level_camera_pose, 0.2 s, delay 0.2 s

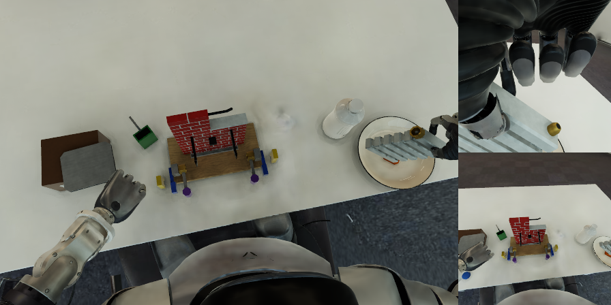R 397 552 183, -5 100 5, -10 5 -99, 23, tips -5 -73 136, -7 -109 136, 3 -76 82, 19 -75 79, 34 -83 75. L -217 626 89, -42 88 21, 65 13 75, 33, tips -12 74 133, -12 119 132, 1 81 78, 15 83 79, 31 83 74. Camera 718, 0 96 28, 100 0 0
R599638296495600505490505401023t500500500i500500500m500500500r500500500l500500500 L446656272458588521565513575033t500500500i500500500m500500500r500500500l500500500

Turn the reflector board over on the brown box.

R599638296495600505490504401008 L446658272428568513562555556030t500499500
